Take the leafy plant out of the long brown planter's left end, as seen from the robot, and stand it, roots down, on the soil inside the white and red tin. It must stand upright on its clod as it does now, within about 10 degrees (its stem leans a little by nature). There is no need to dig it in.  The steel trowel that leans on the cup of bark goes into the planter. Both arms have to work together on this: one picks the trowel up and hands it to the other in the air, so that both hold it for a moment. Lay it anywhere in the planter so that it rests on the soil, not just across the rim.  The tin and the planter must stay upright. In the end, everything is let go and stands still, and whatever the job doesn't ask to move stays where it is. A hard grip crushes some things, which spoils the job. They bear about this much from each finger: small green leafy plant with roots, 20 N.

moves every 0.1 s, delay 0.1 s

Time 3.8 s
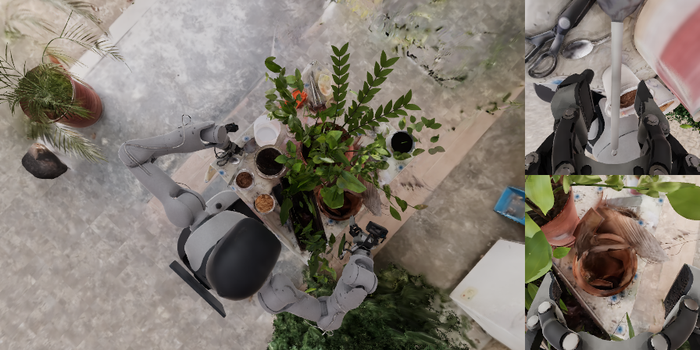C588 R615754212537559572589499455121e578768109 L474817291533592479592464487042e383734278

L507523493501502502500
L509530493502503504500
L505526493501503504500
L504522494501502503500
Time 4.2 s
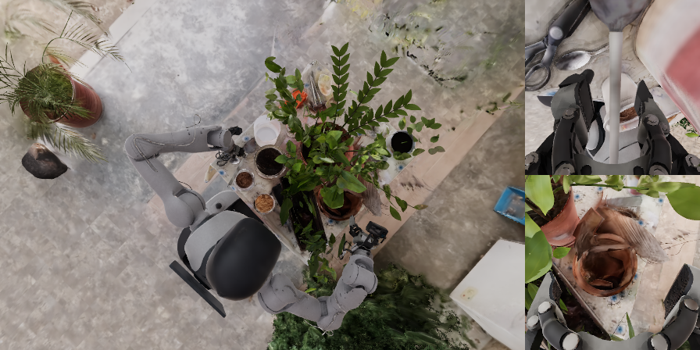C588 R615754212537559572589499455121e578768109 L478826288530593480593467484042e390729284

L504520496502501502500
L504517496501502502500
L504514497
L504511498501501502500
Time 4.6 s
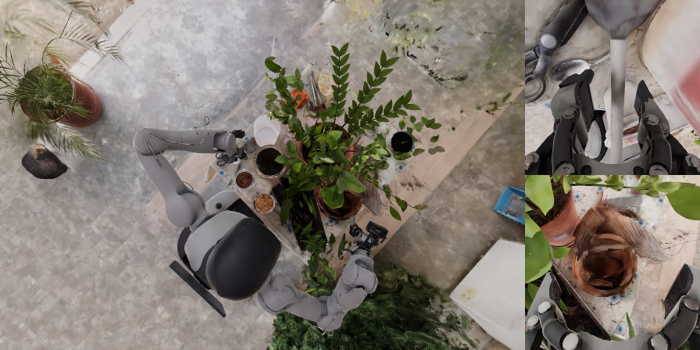C588 R615754212537559572589499455121e578768109 L479833287528594481593469482042e397728288

L502508498
L502506499
L502506500
L502505500
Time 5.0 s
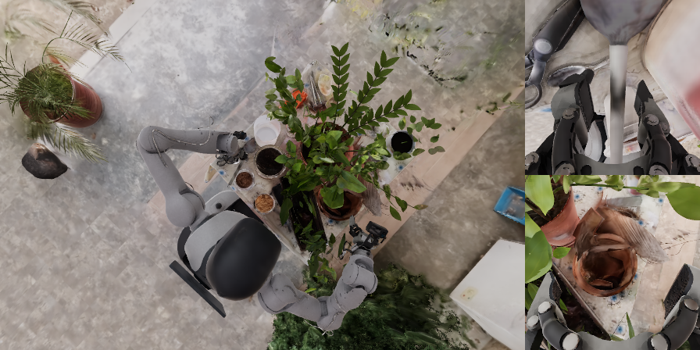C588 R615754212537559572589499455121e578768109 L480836286527595482594470481042e401727290

L502505500501501501500
L502505500
L502504499
L501503500
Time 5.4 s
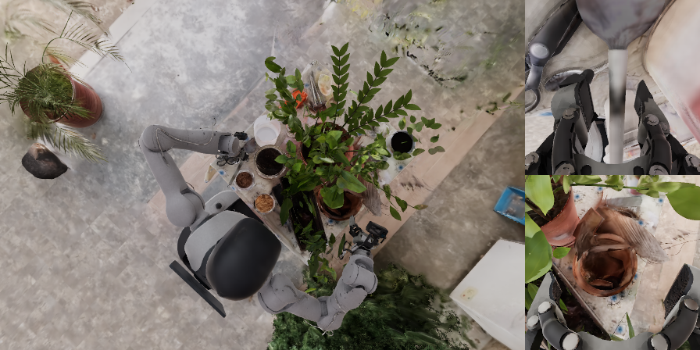C588 R615754212537559572589499455121e578768109 L481838285526595482594471480042e403727291

hold
hold
hold
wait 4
R500500500500500500460 L500500500500500500460
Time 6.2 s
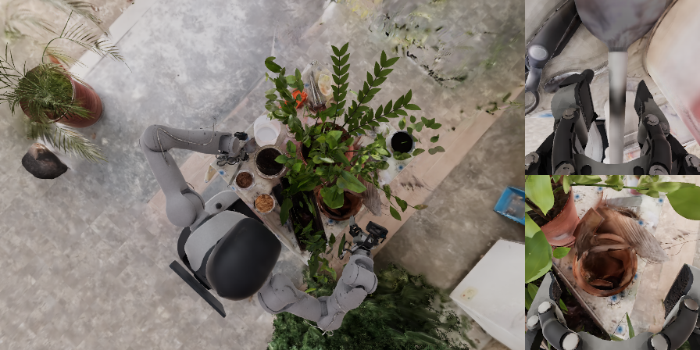C588 R615754212537559572589499455121e578768109 L481838285526595482594471480042e403728291

R500500500500500500460 L500500500500500500460
R500500500500500500460 L500499500500500500471
R500500500500500500467 L500500500500500500481
R500500500500500500479 L500500500500500500481
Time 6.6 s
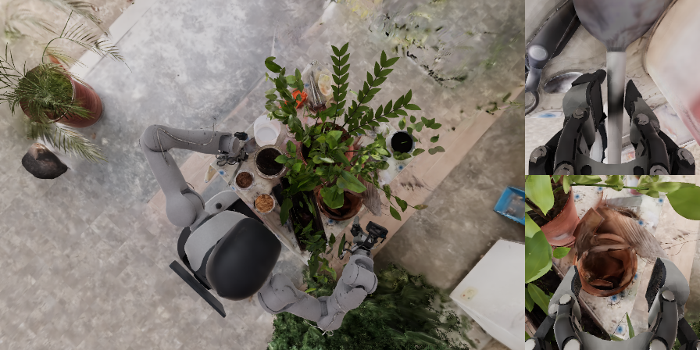C588 R615754212537559572589499455066e578768109 L481838285526595482594471480019e403728291

R500500500500500500491 L500500500500500500481
hold
hold
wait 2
L499493500500499499490
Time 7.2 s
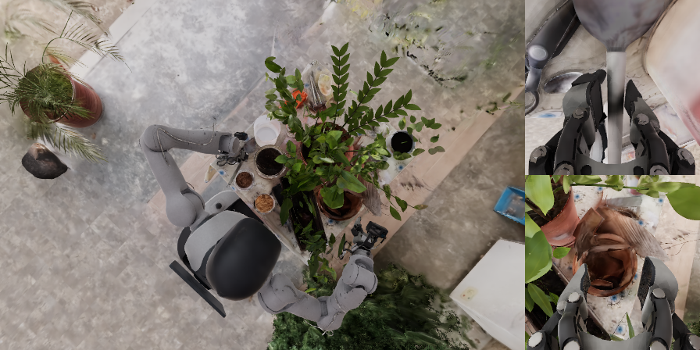C588 R615754212537559572589499455058e578767109 L481838285526595482594471480019e403728290

L498487500500498497490
R496499501500500502500e500482488 L498475501499497494490
R491497502500500503500e501474485 L496466501499496492490
R493499499 L498469502499496492490
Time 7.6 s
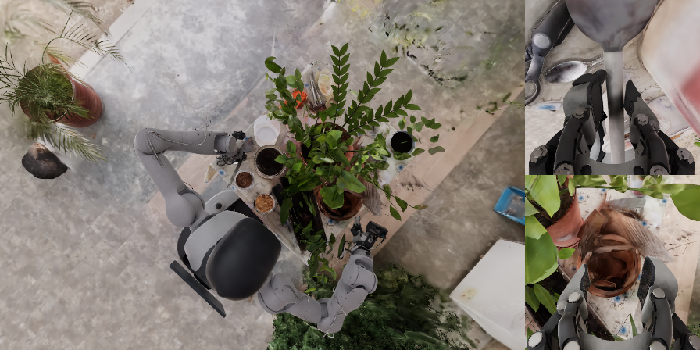C588 R613753213535559573590502456058e578764107 L479832285531594482593466483018e395729286

R485497502498500504500 L499469501499496492490
R477493505498500508500e506471495 L497465502499495492490
R474489506498500508500e507469497 L499461503499495490490
R487491502499501503500 L501474503500497493490
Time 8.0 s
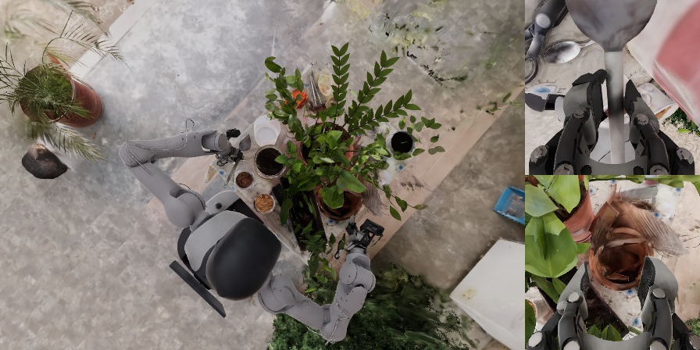C588 R605751215529564571589510455058e580756106 L477817286543589482589455490018e379738274

R482490504499500505500 L500474503500497493490
R472490506499500509500 L497468501499496492490
R465485511500499510500e512495521 L497461503499495490490
R477488508500499506500e507490509 L499475502500497494490
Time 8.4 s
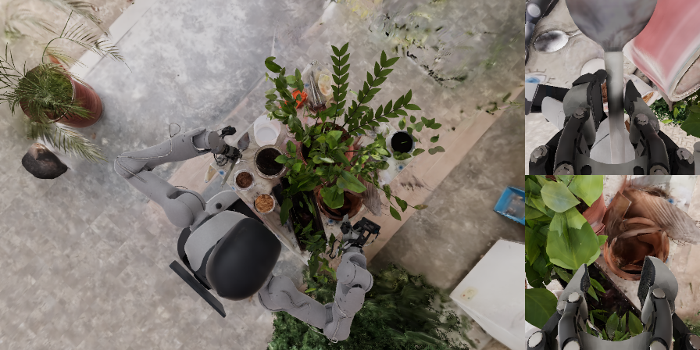C588 R597749216523568569587518454058e582753109 L477807286551585483585448495018e373745265

R478489506500499505500 L498475503500496494490
R473488506499500508500 L496468501499496492490
R465487509499499510500 L496462503499495491490e490506479
R478490508500499506500e506490511 L498476503500497494490e494497489
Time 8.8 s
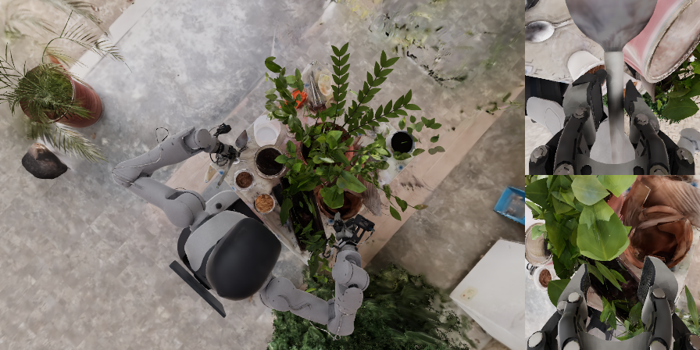C588 R587745218515572568584527453058e586750115 L475795287560579485580440500018e369750257

R479490507500499507500 L497477501500497495490
R474489506499501510500 L497469500499496493490
R466487509499499510500 L498461501499495491490
R479491506499499505500 L499475502500497494490
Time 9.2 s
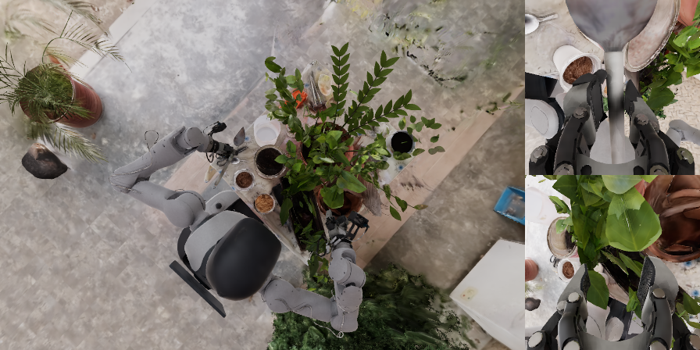C588 R576741221505574567580537453058e588746120 L474784287567573487574433506018e367751252

R479491505500500506500 L503476500500498495490e498499496
R472489506499500510500e493453482 L506469498499497494490e499499499
R470487507498501510500 L508464498500496493490
R484488503499503506500e488455483 L505476499501498495490
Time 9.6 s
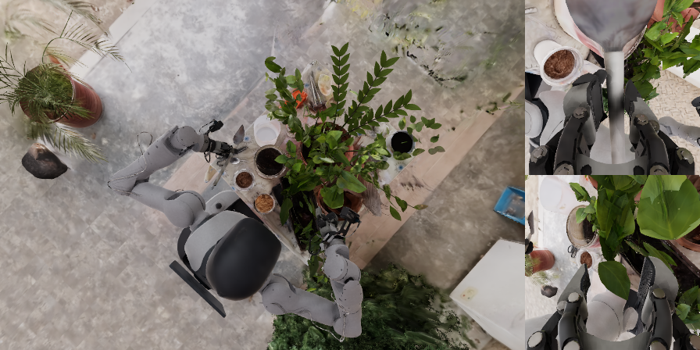C588 R563738225493575566576547454058e588734120 L476771286574566490567426511018e367752251

R480486504499503507500e487458487 L511479497502499496490
R475485506499502509500 L519475495501498497490
R470485507499501509500 L524470492501499496490
R482491505500501505500 L514484495
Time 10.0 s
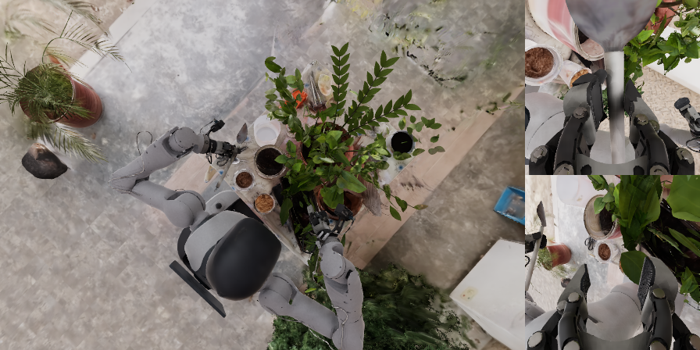C588 R552733227484575564567556452058e584720117 L483761285578562492562423512018e368750255

R482492505499501505500 L517490495502500500490
R473491506499500509500 L527488493
R468488508499500509500 L533486488
R481493505499500505500 L520492492
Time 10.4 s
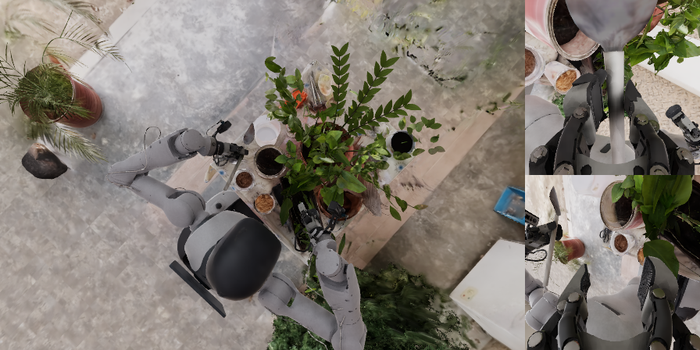C588 R544730229477573564561562451058e582713118 L490757283579562494562422512018e370744261

R481495506499500505500 L521495492502502502490
R473494509498500509500e493481507 L529495492503501502490
R467493511498500510500e490476509 L536495488503502503490
R482496507499501504500 L522497493502502502490
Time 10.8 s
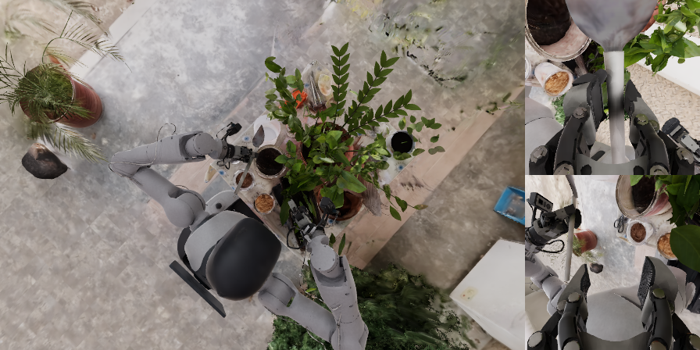C588 R533727232468571563553568450058e580707121 L501754280577564494564424509018e377736271

R484502509499500503500 L522497493502502502490
R478505514499500505500 L530496493502501502490
R472508516499500506500e490479514 L536497488502502503490
R482507510499499504500e488481506 L522498493e521472511
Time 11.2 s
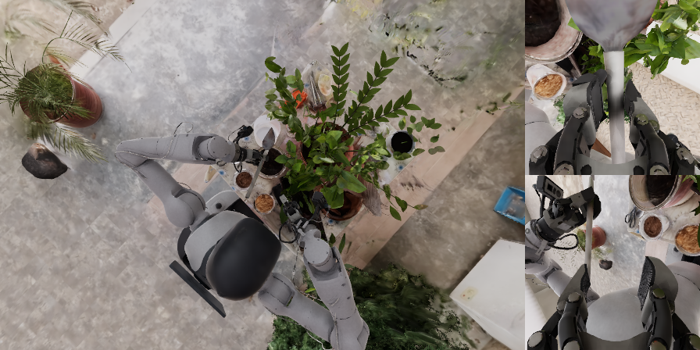C588 R525727237463568563547572449058e578701125 L512753277574567494567426506018e386727280

R487513512 L522498493502502502490e521467507
R484516518499500501500 L527495495503501502490
R482519517 L528496493503501502490
R486519514 L518498496
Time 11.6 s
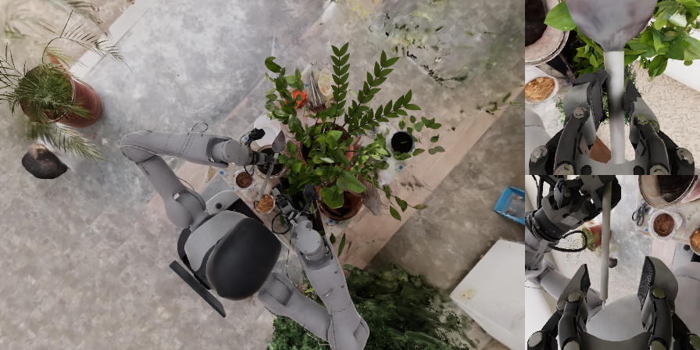C588 R518732243460568562545573449058e575695131 L523752273572569495569428503018e397715285

R490517512 L510499498501501501490
R492515510 L507499499e507485498
R493512508 L506499498e506485497
R495510507 L504498500
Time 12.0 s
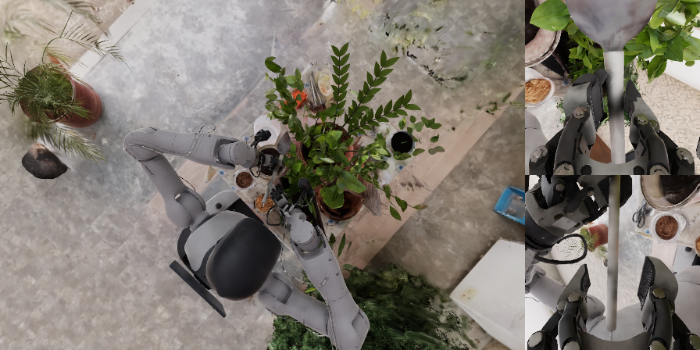C588 R514737248460568562545573449058e574693137 L527752272571570495570429502018e402710286

R496508505 L503498500
R497506505e496496505 L502498500
R497505504
R498504503
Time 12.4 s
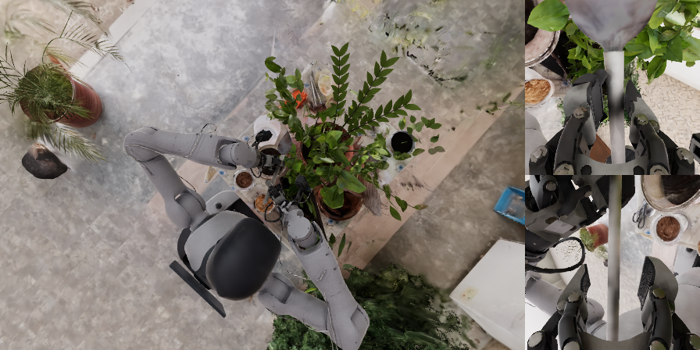C588 R513740250460568561545573448058e574692140 L527752272571570495570429502018e403708285

R499504504 Le501492497
R498504504 Le501491496
R499504503
R499502502
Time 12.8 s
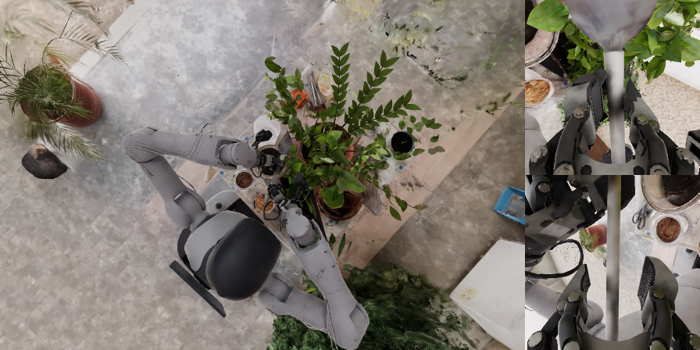C588 R512741251460568561545573449058e573692141 L527752272571570495570429502018e403707284

hold
hold
hold
hold
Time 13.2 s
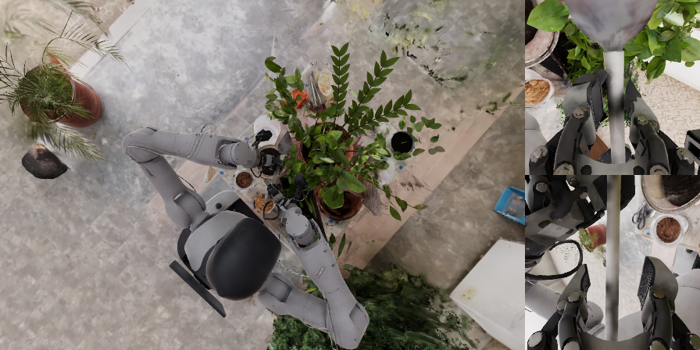C588 R512741251460568561545573449058e573692142 L527752272571570495570429502018e403706284

hold
hold
R500500500500501501460
R500500500500500501460
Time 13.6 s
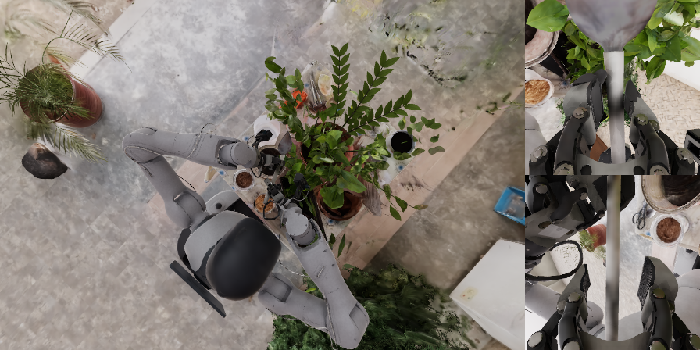C588 R512741251460568561545573448051e573692142 L527752272571570495570429502018e403706284

R500501499500500500460
R501500499500500500475
R501500499500500500488
R500500500500500500489
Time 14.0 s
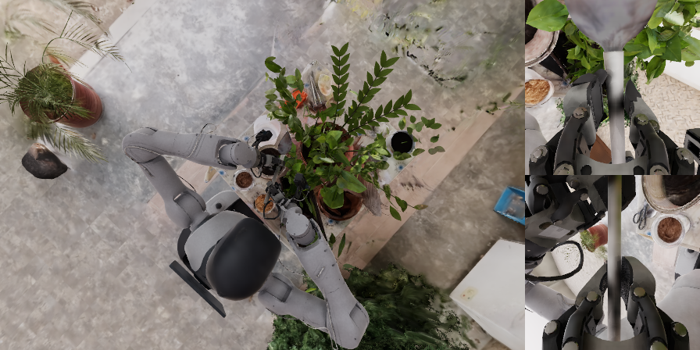C588 R512741251460568561545573448012e573692142 L527752272571570495570429502018e403706284

R500500500500500500489
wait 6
L500500500500500501538
L500500500500500501538
L500500500500500500532
L500502499500500500512
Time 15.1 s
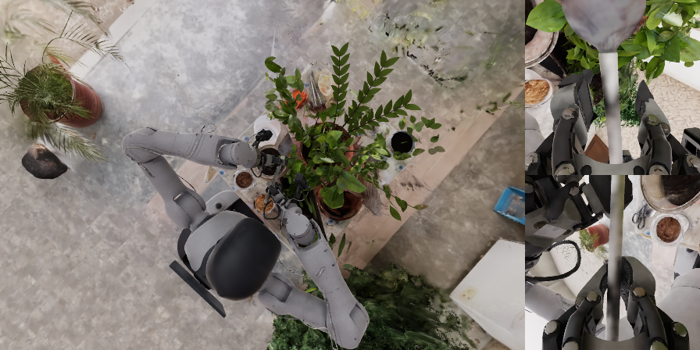C588 R512742251460568561545573448012e573692142 L528752272571570495570429502054e403706284

hold
hold
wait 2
L495496500
L491492500501501500500
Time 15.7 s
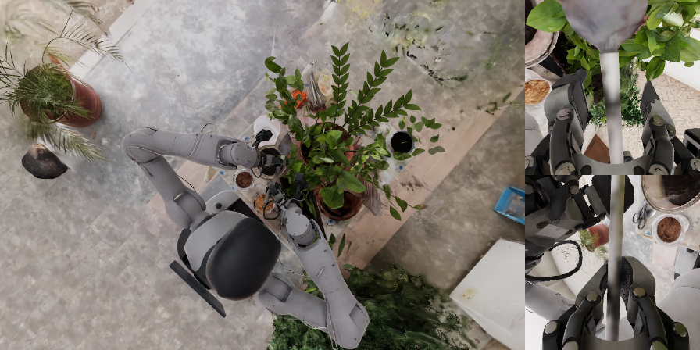C588 R512741251460568561545573448012e573692142 L527752272571570495570429502055e402706284

L484481501504503498500
L478474501507504497500
L483477502505503496500
R504502495500499499490 L491486499508505495500
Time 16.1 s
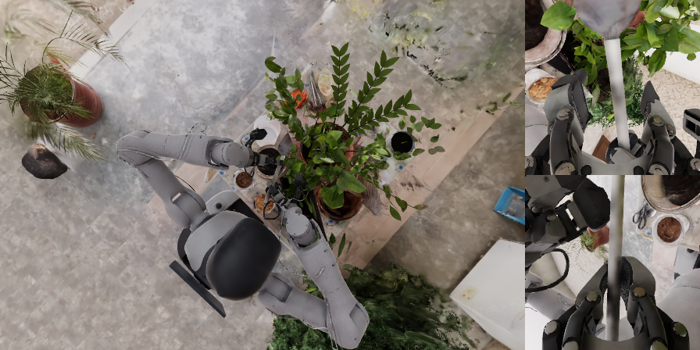C588 R512741251460568561545573448012e574692141 L520746273572569496569428495055e396710282

R508505491500498498490 L494494497512508494500e486506493
R514512481500495497490 L500500494512509494500e491502494
R518515475501494497490 L506505496511508494500
R517514477500495498490 L507507496509507496500
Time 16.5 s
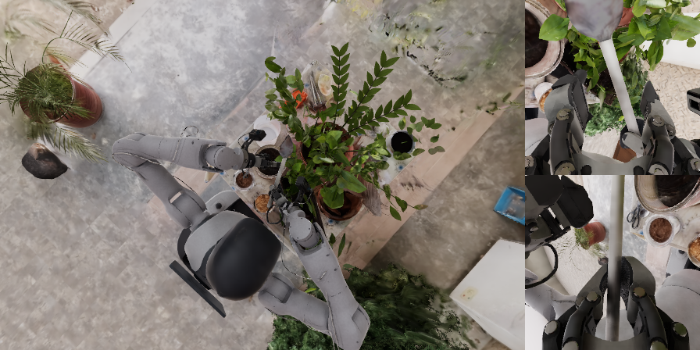C588 R517745245459569560551572453012e576696136 L520744272578563499560425474055e392712281

R517514477500495498490 L508509497508506497500
R519515475501494497490 L510509498508507497500
R521517472501494497490 L511510497508507497500
R513510482500496498490e507521482 L507507498505504498500
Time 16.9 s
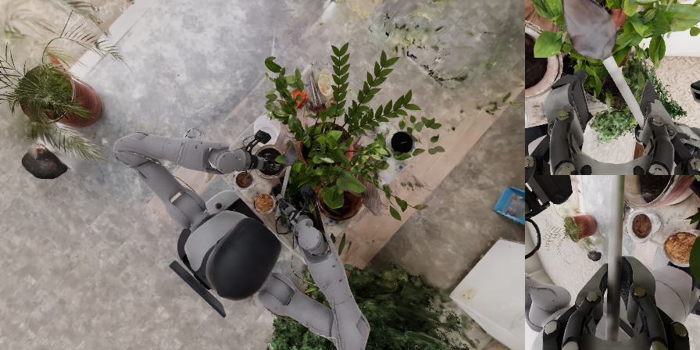C588 R524751235457570557559569459012e580704126 L524747271581558499553426459055e394712281

R513509482500496498490e506521483 L507508498505504498500
R516513477501494497490 L510508499508506496500
R520516473501494497490 L511511498509507496500
R512509483500496499490 L506508497505504498500
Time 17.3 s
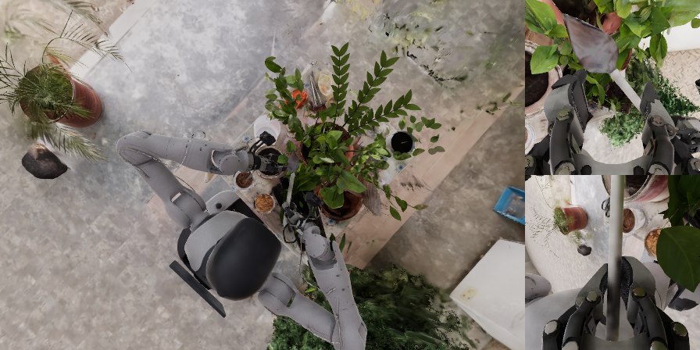C588 R531756226456572554566566464012e582713118 L528749270584554498546428448055e396711283

R512508483501496499490 L506509497505504499500
R517513477501494496490 L510510498507506497500
R520516473501494497490 L511513497508507496500
R512509483501496499490 L506509499505503498500
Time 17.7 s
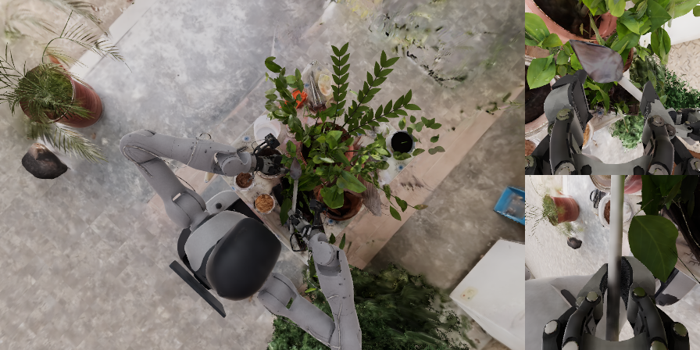C588 R536760219456573551571564470012e581720110 L531752269586551497539431439055e399710284

R512509483501496499490 L506510498506503498500
R516512477501494496490 L508512496508505497500
R519514474501494497490 L509516495509507497500
R511508484501496499490 L506511497505504498500
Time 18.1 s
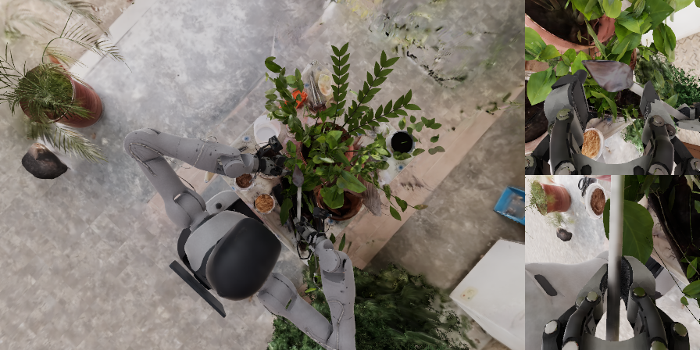C588 R543764211455575548576561477012e579730103 L535756268588548497532436430055e402709285

R512509484501496499490 L505512497505503498500
R517513478501494497490 L507513495508505496500
R520514474501494497490 L507518492509506497500
R513508484501497499490 L504513495505504499500
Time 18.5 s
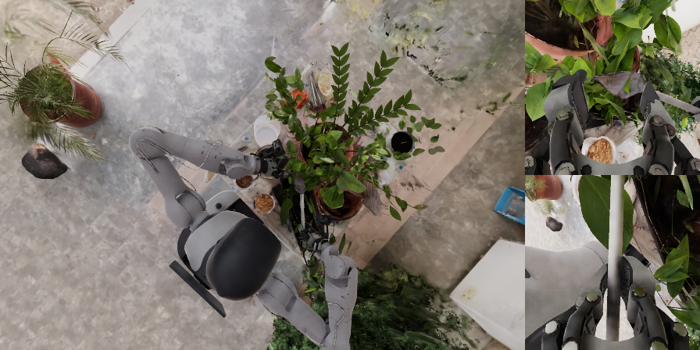C588 R550770201454577545581557485012e576741097 L538762266590543496523444421055e407708287

R513508485502497499490 L503514494506504498500
R516513478501494497490 L505516494509505496500
R519515474501494497490 L505521491509506497500
R512509484501497499490e489508490 L503514494505503498500
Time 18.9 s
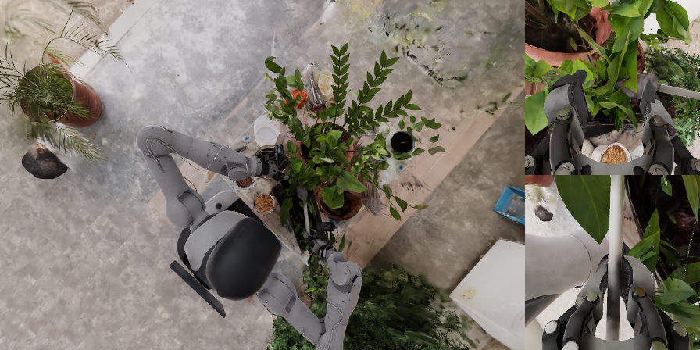C588 R556775192455579542585553493012e571749093 L540767263592540494515452413055e413708289

R513508485501497499490e489503490 L502515494506503498500
R516514477500494497490 L503519492509504496500
R520517473501494497490 L503524489509505497500
R512512482499497499490 L501517492505503499500
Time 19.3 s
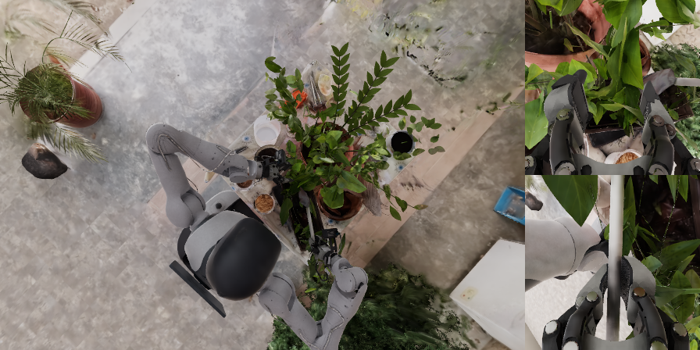C588 R563779185455579541588548502012e567750089 L541774260593536493508461408055e419709291

R511513481498497499490 L500519492507503498500
R515514477500493497490 L501524489511504495500
R515514477500495498490 L499527487509504497500
R509511484 L496527484510503497500
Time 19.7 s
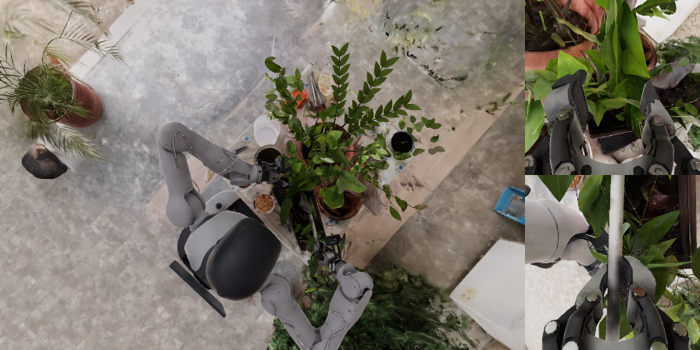C588 R569783177456581538589545508012e563745085 L541781256595532493502473404055e428712293

R505507489499499500490 L494525484511503495500
R504505492500498500490 L492525481509504497500
R502503496 L493521486507502498500
L495516488506501498500
